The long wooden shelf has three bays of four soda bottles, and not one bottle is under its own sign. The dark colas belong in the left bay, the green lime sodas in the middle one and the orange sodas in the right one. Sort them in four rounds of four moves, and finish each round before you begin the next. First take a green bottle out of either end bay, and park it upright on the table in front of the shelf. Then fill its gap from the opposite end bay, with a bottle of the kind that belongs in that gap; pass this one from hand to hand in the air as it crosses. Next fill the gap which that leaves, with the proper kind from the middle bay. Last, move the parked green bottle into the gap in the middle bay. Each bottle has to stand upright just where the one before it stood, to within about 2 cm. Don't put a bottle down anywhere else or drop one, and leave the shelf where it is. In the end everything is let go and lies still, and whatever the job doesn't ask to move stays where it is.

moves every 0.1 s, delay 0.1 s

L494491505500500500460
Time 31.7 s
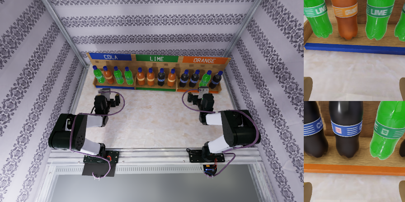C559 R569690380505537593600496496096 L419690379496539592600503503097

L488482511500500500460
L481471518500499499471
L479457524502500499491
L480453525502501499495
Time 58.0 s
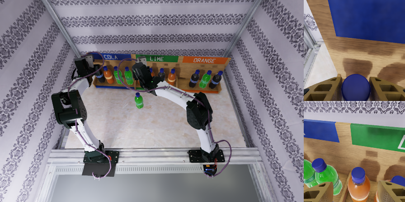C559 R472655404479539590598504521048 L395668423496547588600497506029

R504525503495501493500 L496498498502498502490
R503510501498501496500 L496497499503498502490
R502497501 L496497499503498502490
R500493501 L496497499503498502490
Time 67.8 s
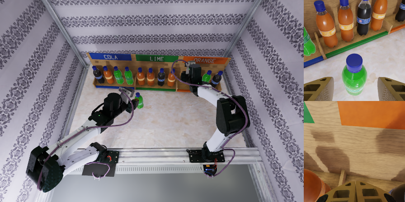C559 R547672409493549587600501507000 L465664357548544575584499447048

R505476503510502499500
R505477503509502499500
R505478503508502499500
R505476503509502499500
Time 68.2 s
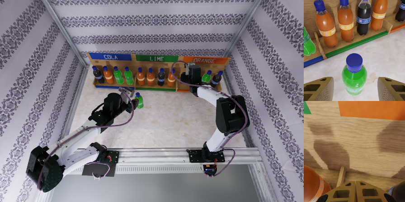C559 R547674409493551586600501507000 L465664357548544575584499447048

R505474503509502499500
R505473503509502499500
R505473503510502499500
R505473503510502499500
R505473503510502499500
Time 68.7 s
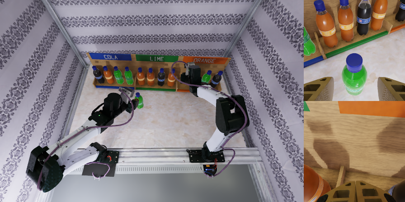C559 R547675408493552585600500508000 L465664357548544575584499447048

R504471504510502500500
R504470505510501500500
R503472504509501500500
R504477502507501500500
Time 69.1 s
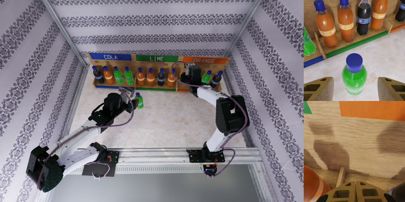C559 R547671409493547588600500508000 L465664357548544575584499447048

R503485501504502500500
R502495500
R502502500
R501504500
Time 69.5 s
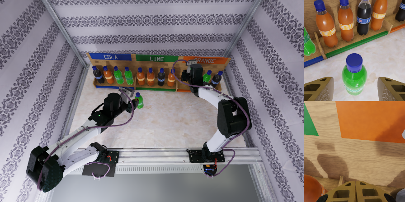C559 R548667409494543590600499507000 L465664357548544575584499447048

R500504500
R499504500
R499504500
R499504500
R499504500
R499504500
R499504500
R499503500
R499503500
R499503500
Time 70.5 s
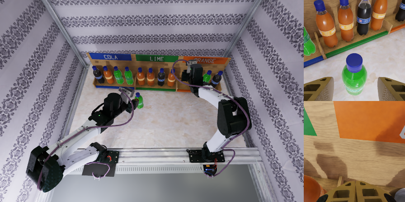C559 R548667409495543590600499506000 L465664357548544575584499447048

R499503500
R499502500
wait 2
R498496490500499501540 L498500498
R497492479500499501540 L497500495
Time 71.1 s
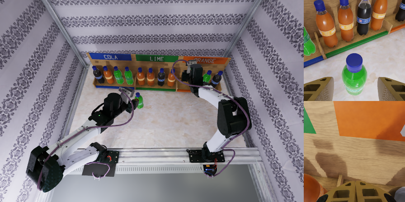C559 R549667409495544590600499506014 L465664357548544575584499447048

R497487466500500501533 L495500492
R497480456501500501509 L493498490
R488475456502499501505 L492496488
R482477460 L491497487
